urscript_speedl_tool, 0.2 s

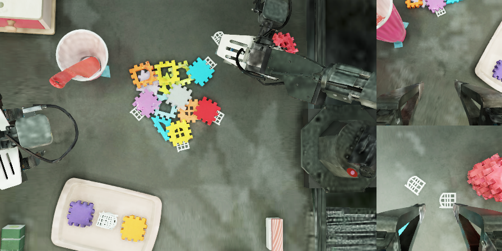R 226 794 198, 2 95 31, 97 6 -24, 40. L -201 736 7, 37 92 11, 30 -1 -95, 51. Camera 840, 13 99 4, 99 -13 0

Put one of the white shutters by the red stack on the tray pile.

speedl(in_tool([0.002, -0.001, -0.002, -0.02, 0.00, 0.00]), a=5) # right
rq_move(56) # right
speedl(in_tool([0.000, 0.000, 0.000, 0.00, 0.00, 0.00]), a=5) # left
rq_move(0) # left
